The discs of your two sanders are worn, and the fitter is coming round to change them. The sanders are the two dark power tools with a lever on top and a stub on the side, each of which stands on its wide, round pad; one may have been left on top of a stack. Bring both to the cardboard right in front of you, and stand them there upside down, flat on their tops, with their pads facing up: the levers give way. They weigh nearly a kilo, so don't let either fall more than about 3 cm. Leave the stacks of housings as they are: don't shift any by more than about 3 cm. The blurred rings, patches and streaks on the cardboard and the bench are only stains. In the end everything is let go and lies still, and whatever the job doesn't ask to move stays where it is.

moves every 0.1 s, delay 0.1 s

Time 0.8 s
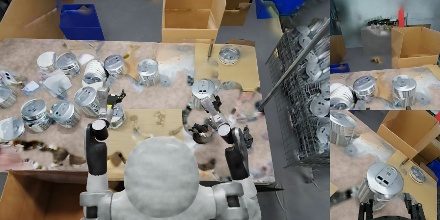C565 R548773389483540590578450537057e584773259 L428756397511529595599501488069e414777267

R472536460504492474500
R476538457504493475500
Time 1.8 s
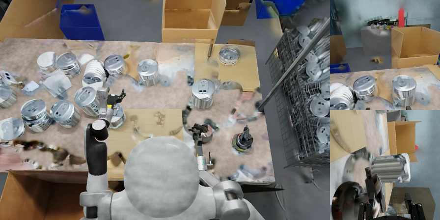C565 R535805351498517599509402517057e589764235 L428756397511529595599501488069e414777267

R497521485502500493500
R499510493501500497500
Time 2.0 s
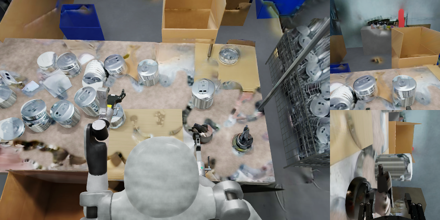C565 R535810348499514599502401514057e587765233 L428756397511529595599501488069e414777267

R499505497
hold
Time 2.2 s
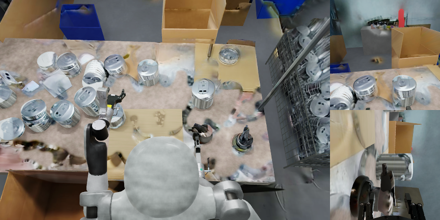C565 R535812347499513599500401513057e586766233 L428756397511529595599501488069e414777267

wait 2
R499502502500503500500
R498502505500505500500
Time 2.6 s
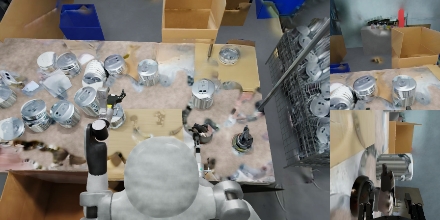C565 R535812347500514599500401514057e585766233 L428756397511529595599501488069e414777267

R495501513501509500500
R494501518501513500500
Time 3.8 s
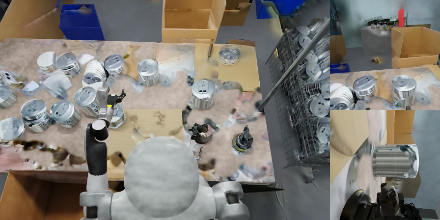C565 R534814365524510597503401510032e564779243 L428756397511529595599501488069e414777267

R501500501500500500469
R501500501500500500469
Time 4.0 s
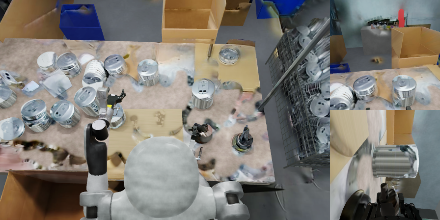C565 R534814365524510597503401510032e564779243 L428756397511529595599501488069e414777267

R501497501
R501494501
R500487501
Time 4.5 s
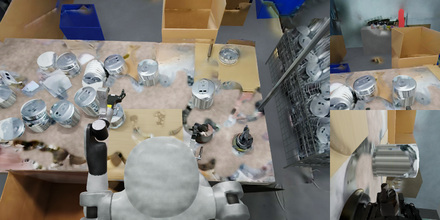C565 R534813365524512596503401512032e564779242 L428756397511529595599501488069e414777267

R501482501
R501487502
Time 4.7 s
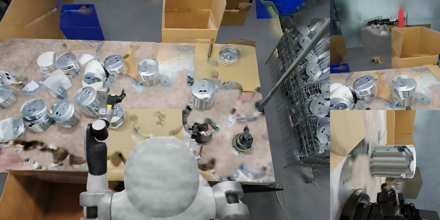C565 R534810365523512596503401512031e564779241 L428756397511529595599501488069e414777267

R500490502
R500491502
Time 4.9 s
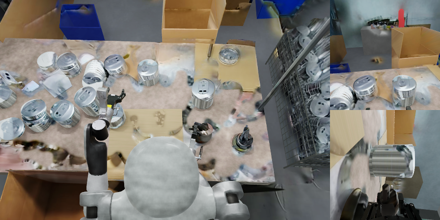C565 R534810365524513596504401512031e564779241 L428756397511529595599501488069e414777267

R500491502
R500491502
R500491502
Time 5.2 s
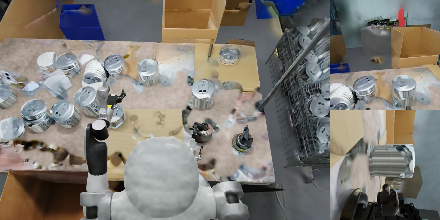C565 R534810365524512596503401512031e564779241 L428756397511529595599501488069e414777267

R500494502
R500496501
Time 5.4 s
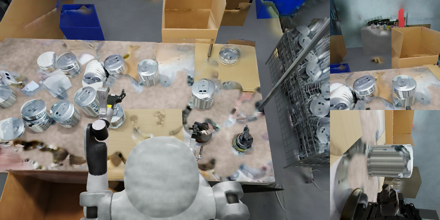C565 R534809365524511597503401511031e564779241 L428756397511529595599501488069e414777267

R500497501
R500498501
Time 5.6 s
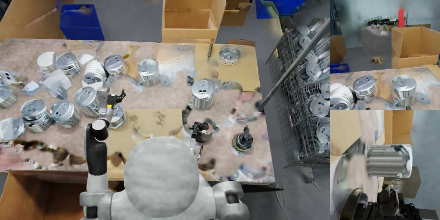C565 R534808365524511597503401510031e564779241 L428756397511529595599501488069e414777267

hold
hold
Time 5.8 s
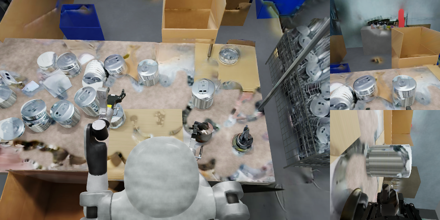C565 R534808365524511597503401510031e564779241 L428756397511529595599501488069e414777267

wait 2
R498497501501499504490
R495494502501498508490
R490489503503497517490
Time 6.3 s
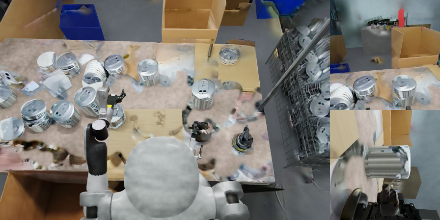C565 R533807366522510597506401509031e564778241 L428756397511529595599501488069e414777267

R485486504504496525490
R481482504504495531490
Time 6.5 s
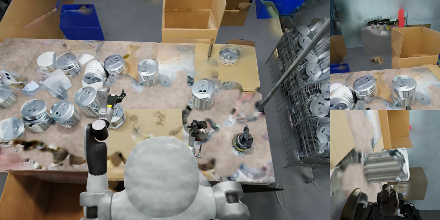C565 R531804367518511598520402508031e564778239 L428756397511529595599501488069e414777267

R480481505504494534490
R479483505503494535490
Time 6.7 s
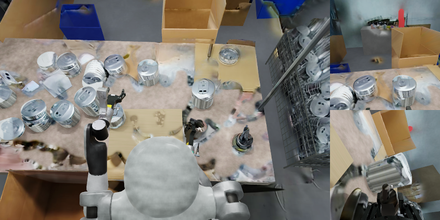C565 R526801368510513599542410507031e562778237 L428756397511529595599501488069e414777267

R479486505502494535490
R478491506500494535490
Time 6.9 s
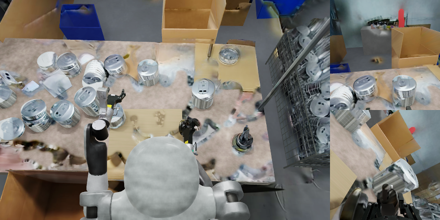C565 R522797369503513599563423509031e560778235 L428756397511529595599501488069e414777267

R477495506499494536490e495501501
R476500506498494536490e497502505
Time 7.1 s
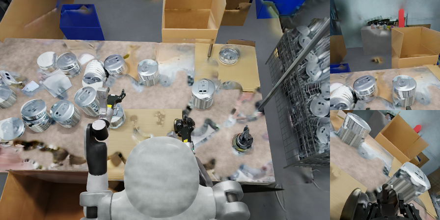C565 R516797370493515599584448514031e558778235 L428756397511529595599501488069e414777267

R475502508497493535490
R476508508495494535490
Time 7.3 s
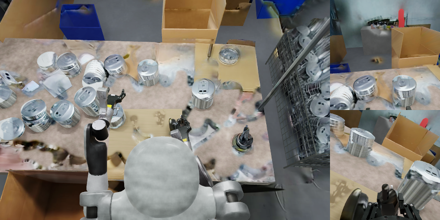C565 R512797371487516598592465518031e557778236 L428756397511529595599501488069e414777267

R477510508494495535490
R475510508493495536490e497504513
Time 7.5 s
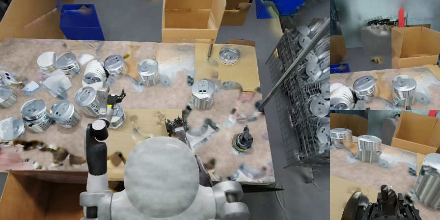C565 R508800372479517596597489523030e554779237 L428756397511529595599501488069e414777267

R475510508492495535490e502505516
R474510508491494533490
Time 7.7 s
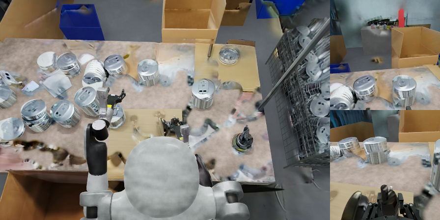C565 R502804374470519594594522526030e553780239 L428756397511529595599501488069e414777267

R474510508490494534490
R476510509488495534490e494504517
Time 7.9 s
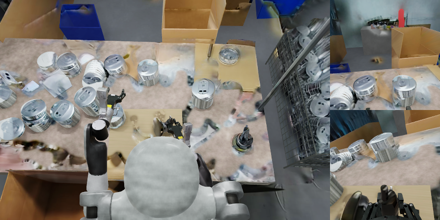C565 R498806375464519591588540526030e552781242 L428756397511529595599501488069e414777267

R476512508486496533490e498504520
R474513508486495531490
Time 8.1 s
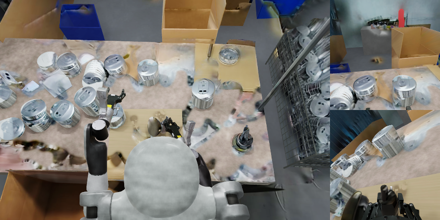C565 R494810376457520588575562522030e550781245 L428756397511529595599501488069e414777267

R473513508485495532490
R479512508486497527490
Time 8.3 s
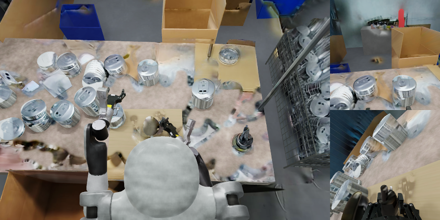C565 R488814377449521584559579516030e549782248 L428756397511529595599501488069e414777267

R484511507489498521490e504502520
R489508504494499513490e513501516
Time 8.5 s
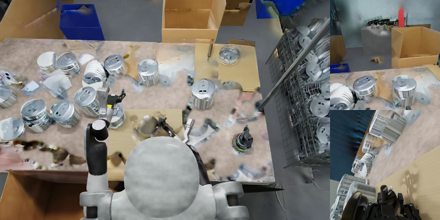C565 R485817378445521581545589507030e547783252 L428756397511529595599501488069e414777267

R493505502498499506490
R496504499499499504490
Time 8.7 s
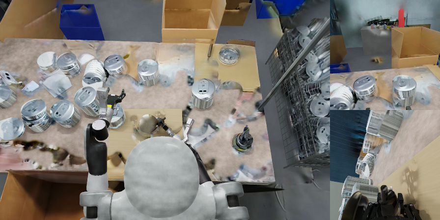C565 R483819379443521580539592504030e549783255 L428756397511529595599501488069e414777267

R497503498e510500505
R498503498e510500504
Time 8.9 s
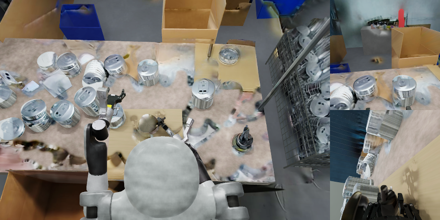C565 R483819379443520579538593504030e550783256 L428756397511529595599501488069e414777267

R497502497
R498502497
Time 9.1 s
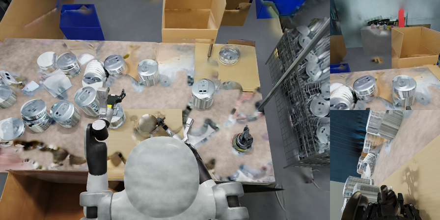C565 R483819380442520579538593504030e551783257 L428756397511529595599501488069e414777267

R498502497
R498502497
R498502497
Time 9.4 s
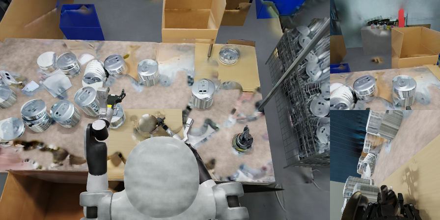C565 R483819380442520579537593504030e551783257 L428756397511529595599501488069e414777267

R498501498
R499501498
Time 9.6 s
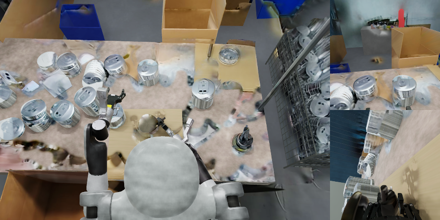C565 R483819379442520579537593504030e551783257 L428756397511529595599501488069e414777267

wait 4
R500501500500500500527
R500501500500500500527
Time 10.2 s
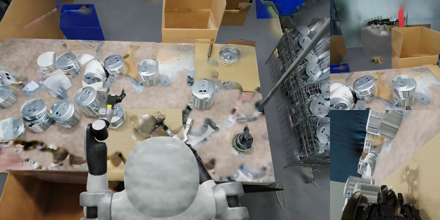C565 R483820379442519579537593504031e551783257 L428756397511529595599501488069e414777267

R501500500500500500524
R501498501500501500507e511499504
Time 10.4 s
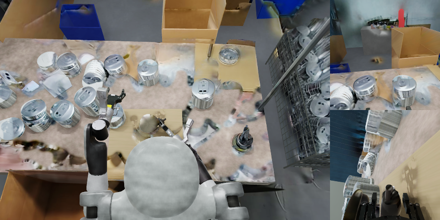C565 R483820379442520579537593504052e552783257 L428756397511529595599501488069e414777267

R504498503e514499506
R506498504
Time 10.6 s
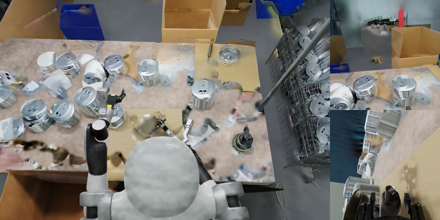C565 R483820378442520579536593503055e553783257 L428756397511529595599501488069e414777267

R512498506
R517497508
